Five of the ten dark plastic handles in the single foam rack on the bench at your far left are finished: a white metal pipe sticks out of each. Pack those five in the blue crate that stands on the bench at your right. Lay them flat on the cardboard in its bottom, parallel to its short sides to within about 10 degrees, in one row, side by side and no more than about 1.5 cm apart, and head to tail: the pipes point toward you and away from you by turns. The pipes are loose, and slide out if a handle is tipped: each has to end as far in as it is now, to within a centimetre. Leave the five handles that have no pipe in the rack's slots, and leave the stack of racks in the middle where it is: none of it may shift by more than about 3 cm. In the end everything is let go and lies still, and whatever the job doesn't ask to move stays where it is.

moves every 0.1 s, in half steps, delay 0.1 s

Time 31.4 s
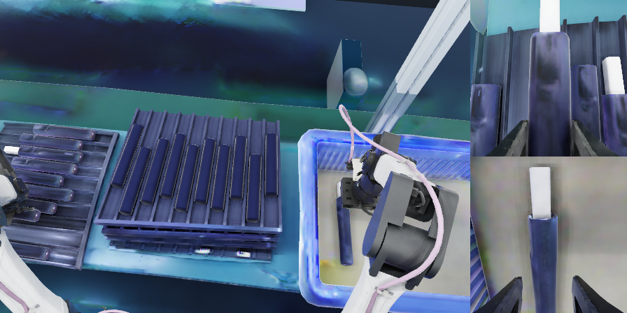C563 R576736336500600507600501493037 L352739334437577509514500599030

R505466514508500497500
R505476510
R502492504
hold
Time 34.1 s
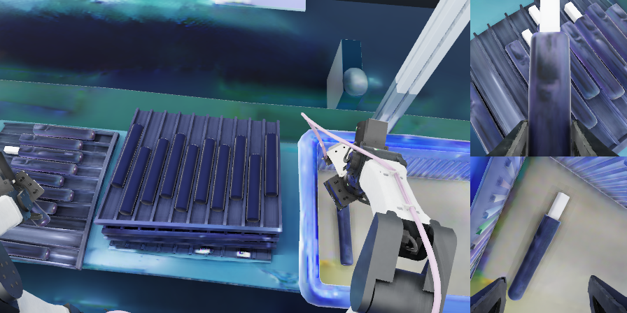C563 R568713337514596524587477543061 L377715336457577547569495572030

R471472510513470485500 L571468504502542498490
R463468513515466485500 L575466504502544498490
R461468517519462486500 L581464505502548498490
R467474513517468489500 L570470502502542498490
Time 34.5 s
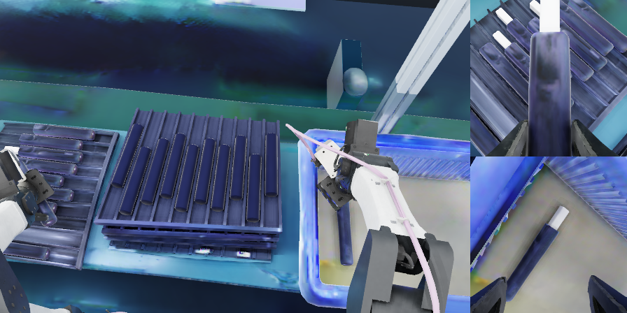C563 R562709336515594531577469555061 L387710337468578554582494558030

R463470515519466488500 L579466504502546498490
R457468518521464488500 L585468503502548496490
R461474515517468491500 L574474500500542496490
R457472518519466490500 L582470501502546496490
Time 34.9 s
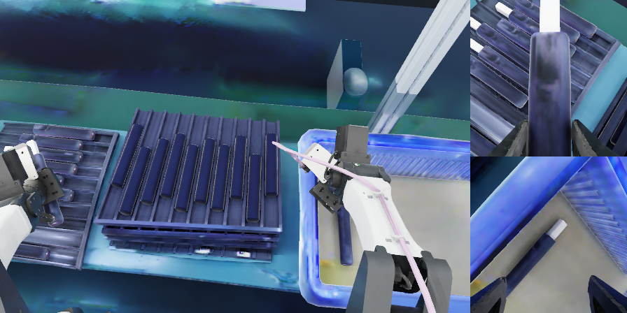C563 R558706336514591538567463564061 L397706338478578559590493542030

R455472520523462490500 L586470501502548496490
R459478515519468492500 L572470502504542496490
R451474518522464494500 L581466505504544496490
R448472522524462494500 L585462507506548496490
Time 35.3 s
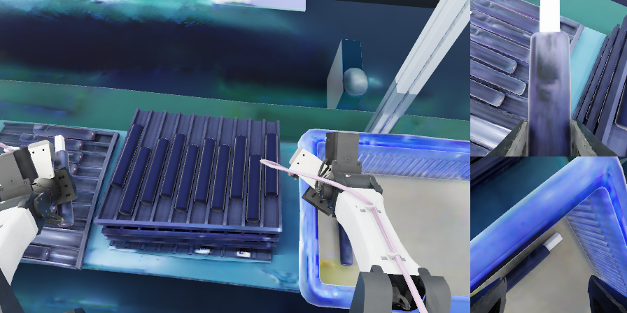C563 R552704337511588547553455572061 L409704338494579561597491522030

R453476518522466496500 L571462508506542498490
R447474518524464496500 L577454514510546497490
R443472519526460498500 L583450513510548497490
R449476518522466498500 L571454512510542497490
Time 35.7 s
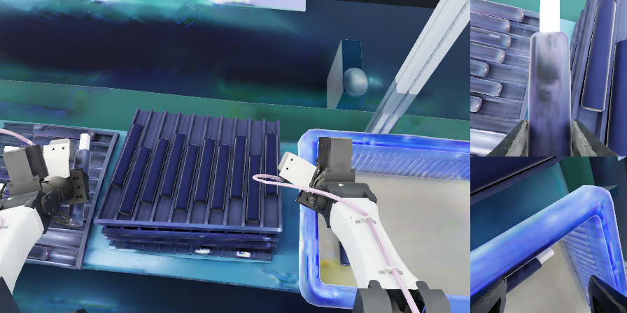C563 R546702337505584554539448576061 L419702338506580560599490503030

R445474519524464500500 L581454511510546495490
R442472521526460500500 L585456511507548493490
R447476516524466500500 L573458508508540495490
R443474517526462502500 L581460509507544493490
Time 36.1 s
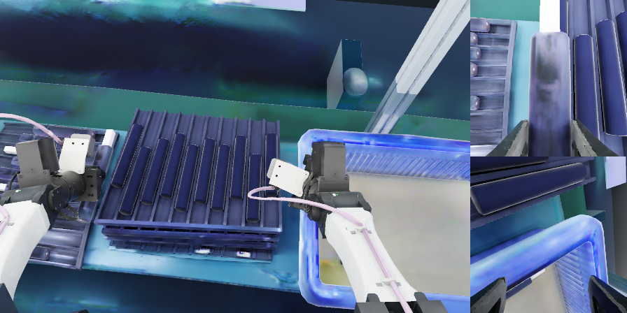C563 R539700337496580560525442578061 L431698340520579558598488483030

R437472517528458502500 L587468505505548494490
R445474517524464502500 L573472504503542494490
R439472517526462504500 L581474505503546494490
R435472517527458506500 L589476503501548492490
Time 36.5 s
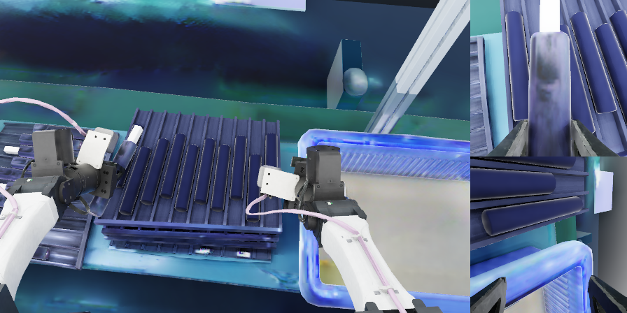C563 R533699338486575565512436576061 L441696340531578554593487465030

R443476513525464506500 L574478502503542494490
R439474511527460506500 L584478501503546492490
R433472512527458508500 L588478501503548492490
R441474511525464506500 L574480502501540492490
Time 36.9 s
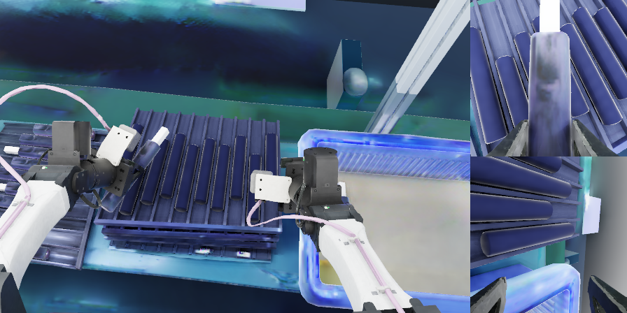C563 R527698338473570567500431572061 L452695341542579546584486448030

R435472511527460508500 L582482501501544492490
R433478510527456510500 L586484497501548490490
R440482507523462508500 L574484498501542492490
R436488507521460510500 L582486495501546490490
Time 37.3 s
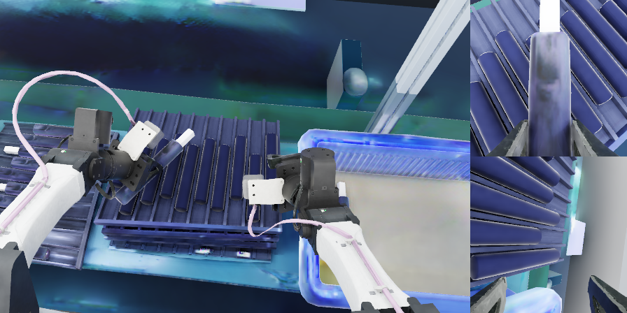C563 R520695340460562568490424564061 L463695342550579536572484433030

R432492506521458510500 L584488495501546490490
R438494503517462511500 L574488496501542490490
R442494501517464511500 L572492494501536490490
R446492500517466511500 L561492491499528490490
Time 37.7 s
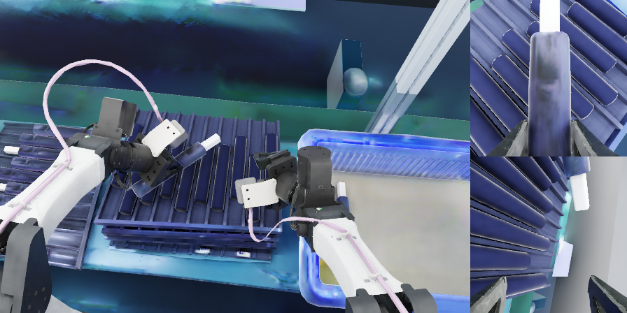C563 R513695340447556564483419557061 L473697342557578525559483421030

R448494500515468509500 L558492493501522490490
R454496500513472509500 L552492496501520492490
R460492501513476509500 L546488494501516492490
R464490503513480509500 L538484501503512490490
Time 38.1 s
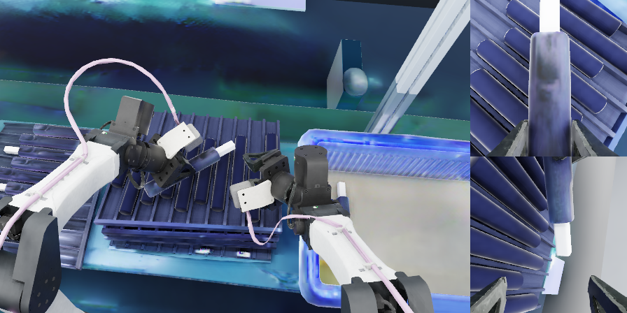C563 R509695340439552560479417551061 L479699342558579520553482417030

R466490503511482507500 L532484501503510490490
R468492503509482507500 L530486502503508490490
R470494502509482507500 L532488503503506490490
R470492504509484507500 L535486505503506490490
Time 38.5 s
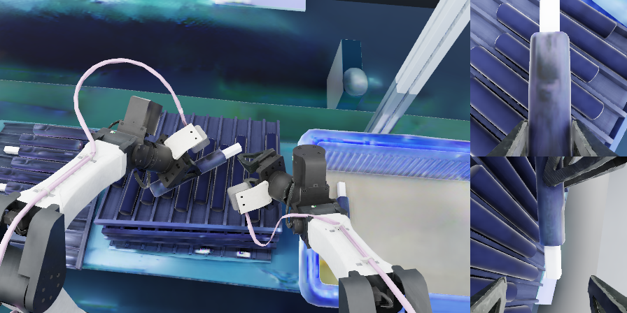C563 R506695339434549557477415548061 L482700342559579518551482416030

R474488506508486505500 L531484506503504490490
R479486508508490505500 L522484504503504492490
R481486508508492505500 L516482505503504492490
R483490507506492505500 L512480505503504492490
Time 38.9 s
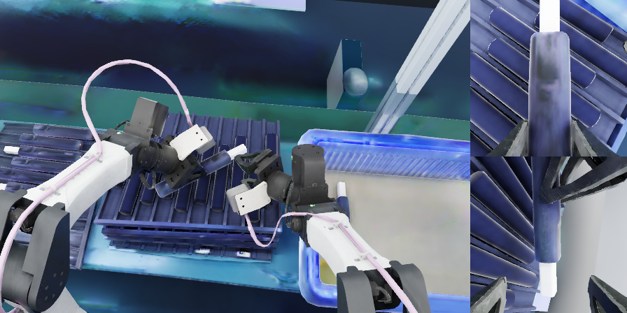C563 R505695339432548556476414546061 L484700342559578518550481415030

R483490507504494506500 L512480505503504492490
R483492507504494504500 L512482505503504492490
R486492505504496504500 L512484503501504492490
R492492505 L510488501501502494490
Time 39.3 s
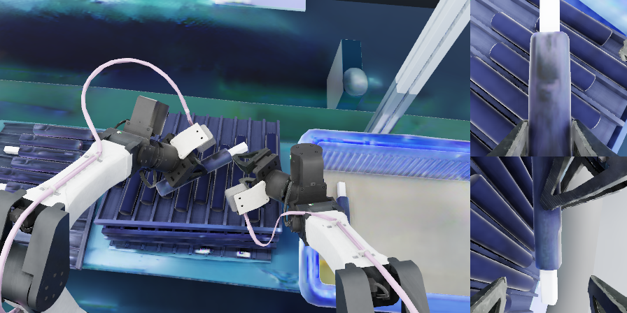C563 R503695340431547555476413544061 L485699342560578519550482415030

R496496502 L506492500
R500500502 L504496498
hold
hold
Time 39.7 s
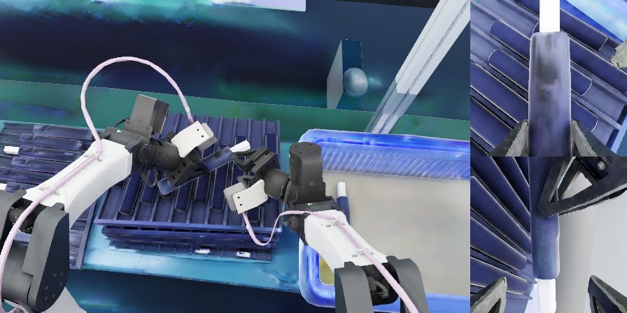C563 R503694340430545555477412542061 L486698342562576518548481415030

hold
hold
hold
R491508509
R481516518
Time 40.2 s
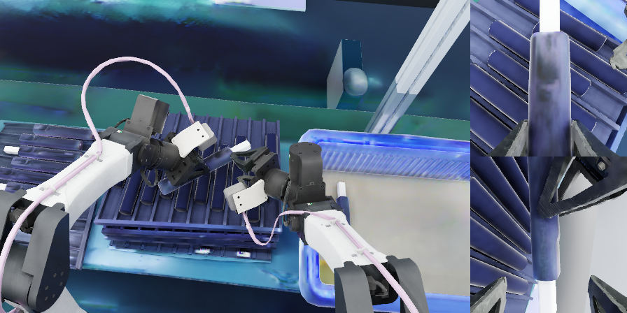C563 R503694341429545555477412543061 L486698342562576518548481415030

R470524529500500498500
R471524533
R475518532
R488510525504504498500
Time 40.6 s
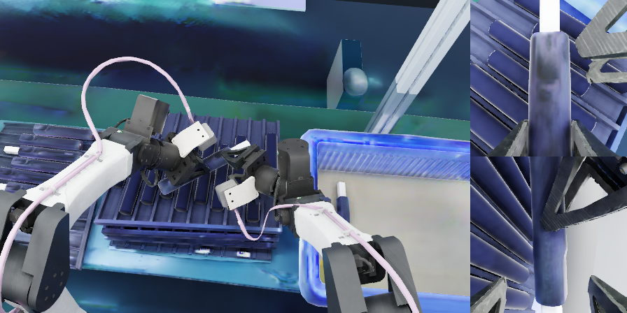C563 R497698344428546552476413544061 L486698342562576518548481415030

R490506521504504498500
R492506521504504498500
R490508519
R489510517
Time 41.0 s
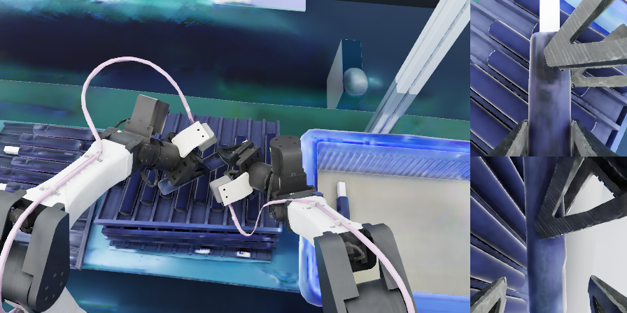C563 R494699347428546552476413543061 L486698342562576518548481415030

R493510515
R495508514
R495506512
R497504510
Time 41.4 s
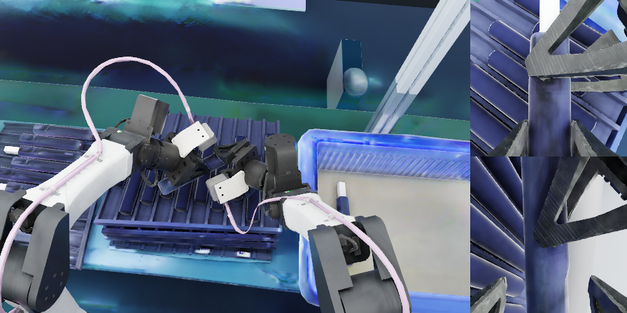C563 R493701348428546552476413543061 L486698342562576518548481415030

R499504508
R503502508502504498495
R504502506502504498495
R504502506502504498490
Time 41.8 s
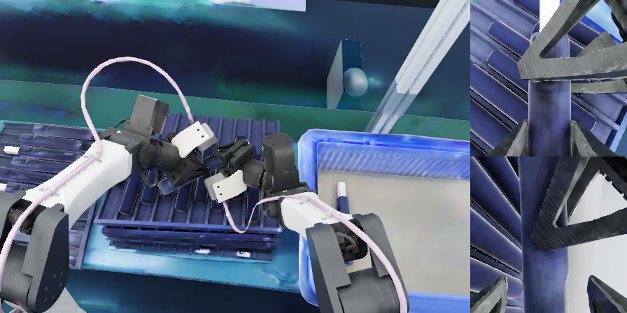C563 R492701348428545553476413543057 L486698342562576518548481415030

R504502506502504498493
R504504504502504498490
R502504502500502498494
R500504500500502498460
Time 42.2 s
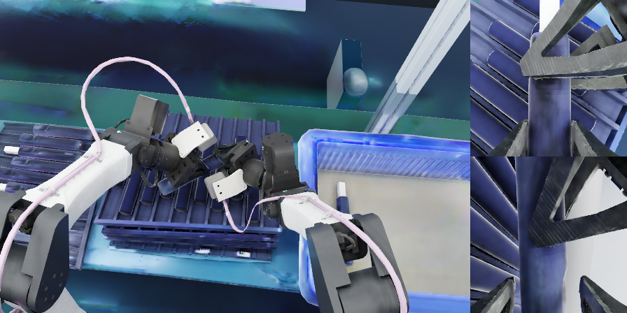C563 R493701349429545554476412542046 L486698342562576518548481415030

R500504498498500500460
R498500498500498500470
R500502496500500500470
R500502498500500500470
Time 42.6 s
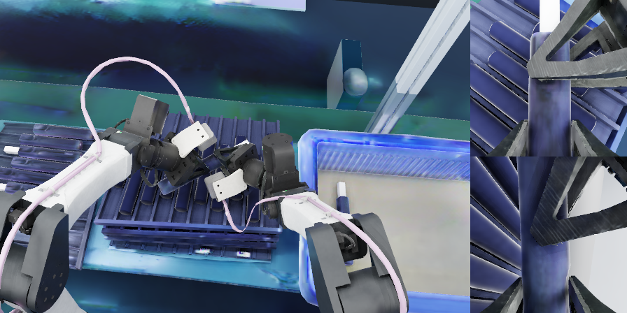C563 R493701349430546555476413542031 L486698342562576519548481415030

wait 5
L498502500500500500516
L498502500498500500516
L498500498498500500515
hold
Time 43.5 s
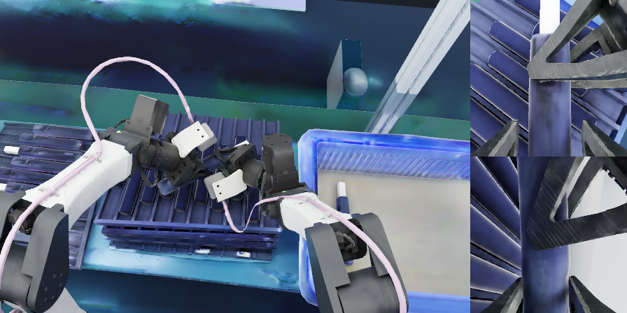C563 R493701349430546555476413543031 L486698342562576519548481415045

L490490497
L481480494
L461464489
L439450493
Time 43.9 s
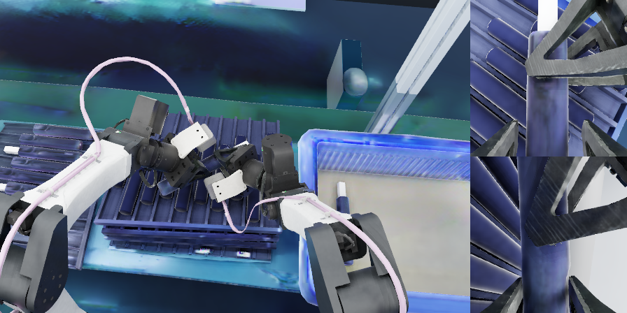C563 R493701349430546555476413542031 L485697341562577518549480415045

R516498495496506498490 L422456498502494498500
R529498488494514497490 L416466501502488498500
R556498477488528495490 L416486499502476500500
R576488472483538493490 L415502495500464500500
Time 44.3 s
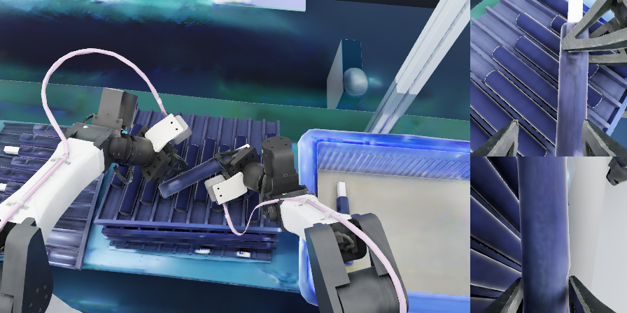C563 R495705346433550555476415547031 L470690343560576526556483419045

R563476485490532495490 L443510493498472500500
R571478486488536495490 L440510507500466500500
R576490478481540494490 L431512518502458502500
R564498477484534495490 L439512515502464502500
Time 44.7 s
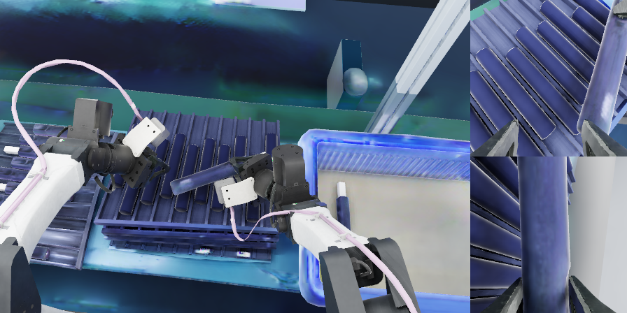C563 R505702343444555562482419556031 L461691341555576534568482429045

R572494476482538496490 L431512518502458504500
R578494473480540496490 L426512522504456504500
R566494476484532497490 L439514517504462504500
R572494472482536497490 L429516518504458504500
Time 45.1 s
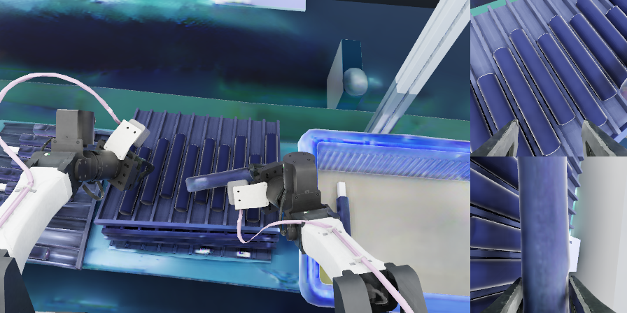C563 R515702340457561567491424564031 L451694342546577544581483444045

R576498468480540500490 L425518520504454504500
R564498471482532499490 L435514519504462504500
R570496470482536499490 L427516520504458504500
R575498466478540502490 L424516522506454505500
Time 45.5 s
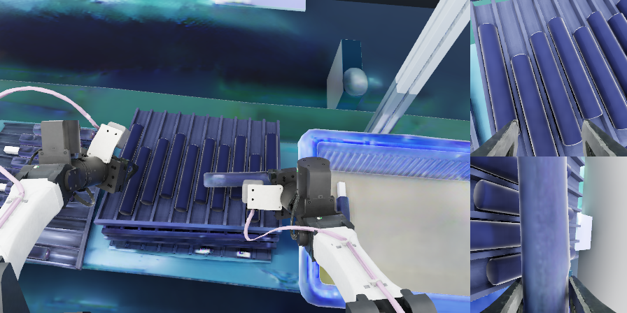C563 R523702337467566568501429570031 L444696343537578551590484458045

R562498471482532501490 L435514517504462504500
R569496466482536501490 L429516518504458506500
R573500462478538504490 L421518521506454505500
R559498467482532503490 L433516516504462504500
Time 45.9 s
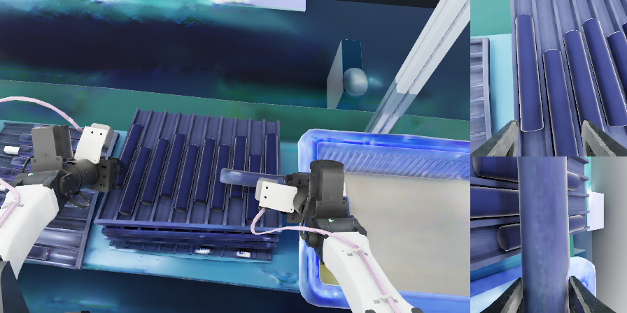C563 R534702333479572566516436575031 L434700345524578558597486478045

R565496465482536503490 L425520516504456506500
R569496462480538506490 L419524519504452506500
R558490469486530505490 L433524516502460504500
R568488470486534505490 L425532514500456504489
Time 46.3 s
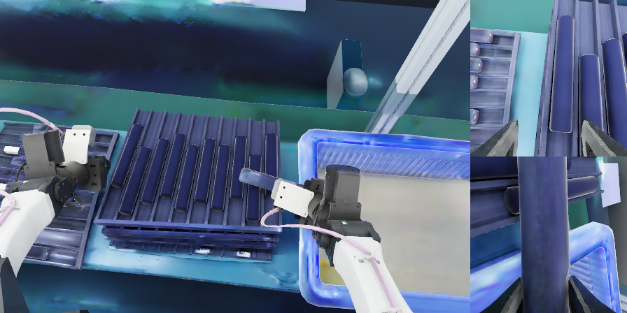C563 R544704328489578561531444577031 L424702346511577563599488498045

R570486468485536507490 L419538515500452506489
R552482478489530507490 L433534512500460504494
R562482475489534507490 L426538508498456504500
R566484472489536509490 L419538511500452506500
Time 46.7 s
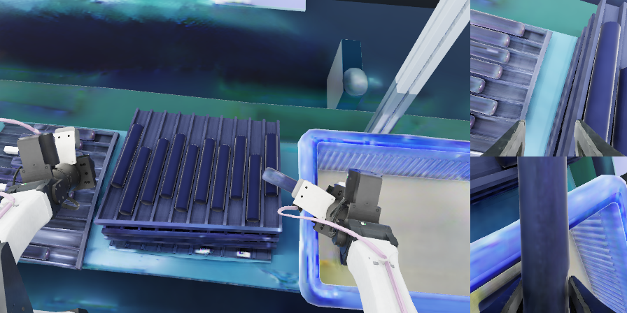C563 R553705324496583556546451574031 L416706348499578563598489515035

R552482478491528507490 L431534510500460506500
R562484475491534509490 L424538508499454506500
R564490471489536513490 L418540507500450506500
R550492476491528511490 L430534506500458506500
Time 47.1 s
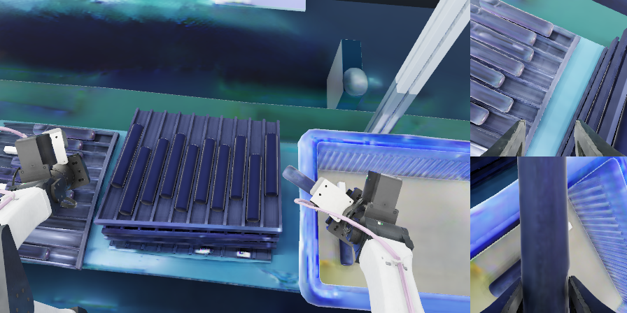C563 R562705321502585552560457567031 L407711349485578561594491534035

R556500473489532513490 L422534508500454506500
R556508471487532517490 L417532511503450508500
R542506478489526515490 L429526512502458506500
R550514476489530515490 L421528513503454508500
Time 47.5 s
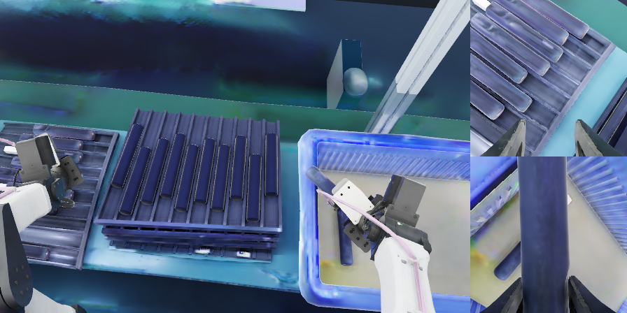C563 R573707316507589546574465557031 L398717349473580554585493552035

R548522478492534519490 L415528515503450508500
R537516483493526515490 L427522516503458508500
R537530483493532517490 L423530510501454508500
R533538491496534518490 L418536505501448508500
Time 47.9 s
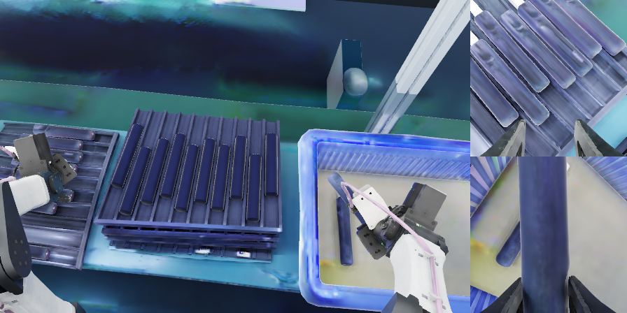C563 R579712313507591540585473546031 L390721350463579548574494567035

R526530496497526514490 L430530506501458508500
R524544494497532516490 L426540500499452508500
R518552499499536516490 L422544498499448508500
R512544499499530514490 L434536501499458508500
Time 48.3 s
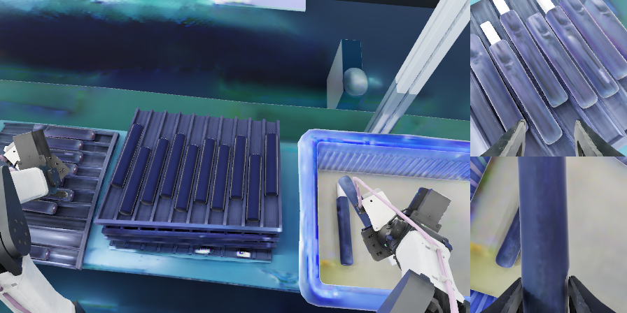C563 R583720312506593536593481533031 L381726353453578540559495580035

R505558494497534518490 L431548492497452506500
R506554498501536518490 L435552485495452506500
R506548500501532514490 L441550489494456504500
R504546498501530516490 L448554480492458505500
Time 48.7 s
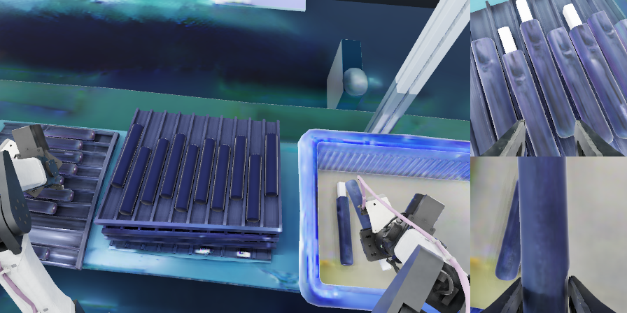C563 R583731311504594533598490517031 L373732355445578531543495590035

R504536504503526514490 L458552475490462505500
R504536506503526512490 L462550479490464505500
R500532502503522512490 L466548477490468503500
R498526500503518510490 L470542472488472503500
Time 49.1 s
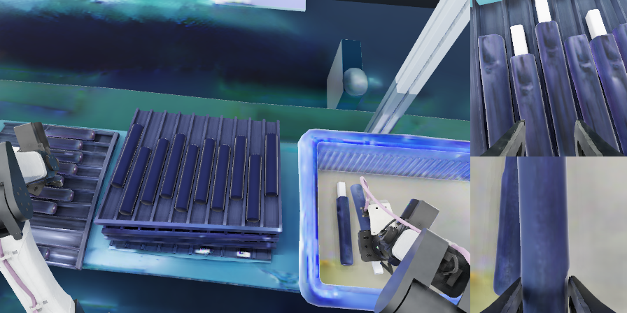C563 R584737312504595532600494504031 L368737356441578523530495595035

R498520500503514510490 L474538472488476505500
R498516500503512510490 L480538474488478505500
R498516498501512510490 L484540473488480505500
R498518496501512508490 L486540475488480503500
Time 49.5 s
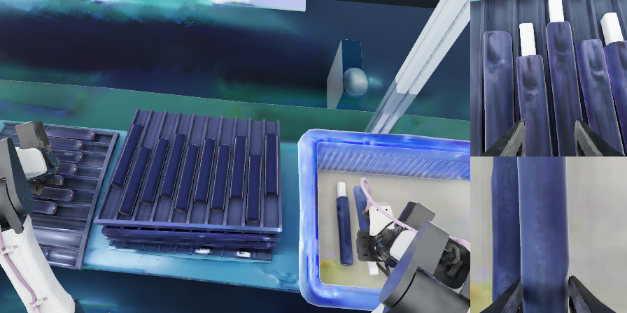C563 R584740312504594533600497498031 L366740355440578517522496597035

R496520494501510508490 L486540477488480503500
R496514494501508508490 L488534477490484505500
R496506496499504506490 L492528477490488505500
L494524474488492505500
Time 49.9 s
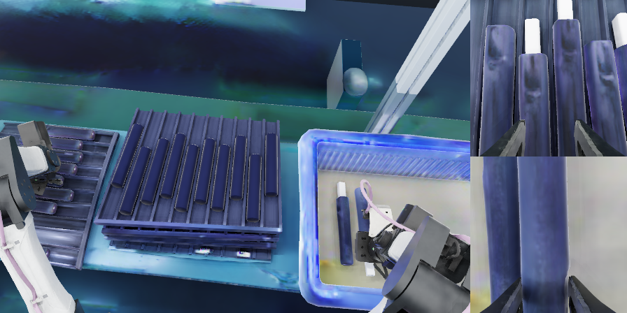C563 R584742312504594533600499493031 L365742355439578514517495598035

L494524474488494505500
L494524474488494503500
L494524476488494503500
L496522478488496503500
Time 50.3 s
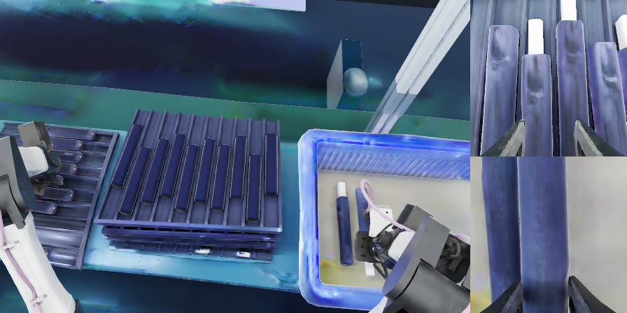C563 R584742312503594533600499493031 L365743354438578512515497599035

L495514486492496503500
L496502496
L494494502
L496496504
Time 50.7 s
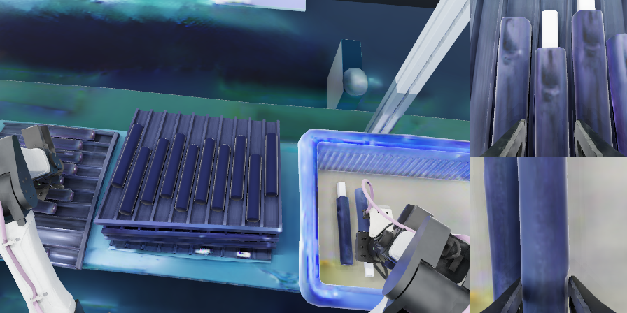C563 R584742312502594533600500493031 L365745352437577508514501599035

hold
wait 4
R504506500 L500510500
R504512500502502500490 L500518500
R504520500 L500526500
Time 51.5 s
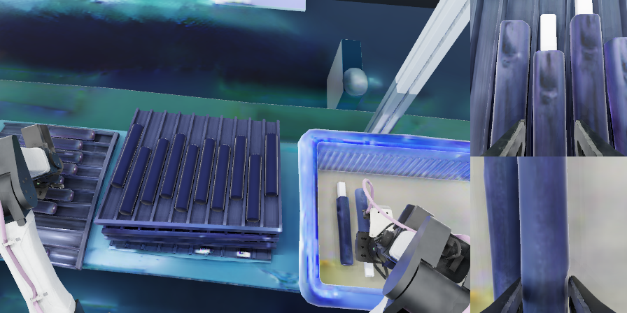C563 R584743312502595532600501492031 L365745352437577508514501599035

R502524504 L500528500
R502526504 L498524504
R502526504 L497518506
R500522504 L497516506
